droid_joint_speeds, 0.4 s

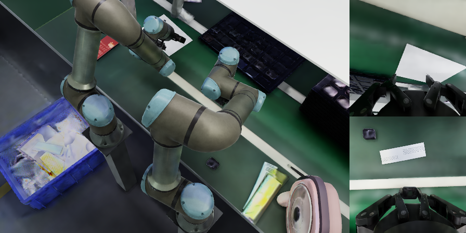R joints 104 -80 118 -129 -91 16, 436 -17 81, 0 0 -100, 3 100 0, 48. L joints 86 -66 131 -189 -82 -15, 577 391 45, 56 11 -82, -24 97 -3, 88. Camera -274 -411 1418, 34 32 -89, 69 -73 0

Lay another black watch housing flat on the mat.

[-0.07, -0.74, 0.72, 0.01, 0.00, -0.11, 0.70, 0.00, 0.00, 0.00, 0.00, 0.01, -0.01, 0.00]
